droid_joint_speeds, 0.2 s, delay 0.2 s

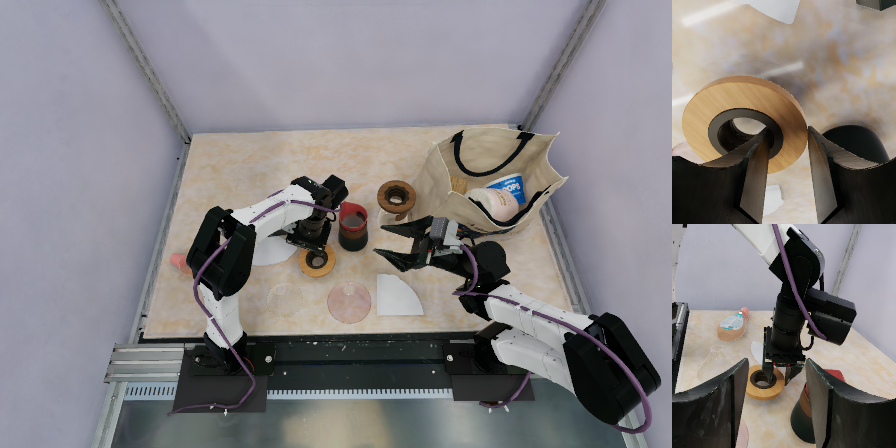R joints 31 57 13 65 -42 3, 198 -57 252, 27 93 26, 93 -32 16, 50. L joints -37 109 81 -65 -13 -113, 284 99 54, 8 21 -97, 97 -26 3, 32. Camera -172 16 942, 51 4 -86, 0 -100 -4

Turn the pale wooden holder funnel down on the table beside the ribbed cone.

[0.00, 0.00, 0.00, 0.00, 0.00, 0.00, 0.43, 0.01, 0.04, -0.05, 0.09, 0.01, 0.00, 1.00]
